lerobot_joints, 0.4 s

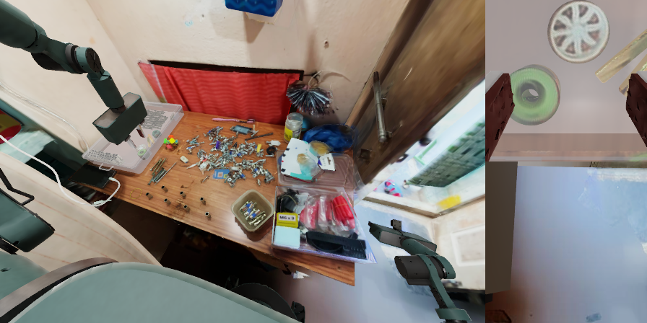R joints 118 -88 72 76 -9 -52 -158, 598 -408 -308, 58 -2 -81, 0 -100 2, 86. L joints -89 81 124 -112 15 -41 111, 515 559 68, -2 25 -97, 100 5 0, 46. Base. Head 20 55. Camera 257 19 467, 53 27 -80, 32 -94 -10
{"right_j1.pos": 118.0, "right_j2.pos": -88.3, "right_j3.pos": 72.3, "right_j4.pos": 75.5, "right_j5.pos": -8.6, "right_j6.pos": -51.8, "right_j7.pos": -158.1, "right_grip.pos": 100, "left_j1.pos": -88.8, "left_j2.pos": 81.1, "left_j3.pos": 123.7, "left_j4.pos": -112.3, "left_j5.pos": 14.9, "left_j6.pos": -41.1, "left_j7.pos": 110.6, "left_grip.pos": 53, "forward.pos": 0.0, "left.pos": 0.0, "turn_left.pos": 0.0, "pan.pos": 20.0, "tilt.pos": 55.0}

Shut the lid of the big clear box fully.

{"right_j1.pos": 118.0, "right_j2.pos": -88.3, "right_j3.pos": 72.3, "right_j4.pos": 75.5, "right_j5.pos": -8.6, "right_j6.pos": -51.8, "right_j7.pos": -158.1, "right_grip.pos": 100, "left_j1.pos": -96.5, "left_j2.pos": 85.5, "left_j3.pos": 121.2, "left_j4.pos": -107.5, "left_j5.pos": 14.0, "left_j6.pos": -54.9, "left_j7.pos": 110.8, "left_grip.pos": 100, "forward.pos": 0.0, "left.pos": 0.0, "turn_left.pos": 0.0, "pan.pos": 20.0, "tilt.pos": 55.0}
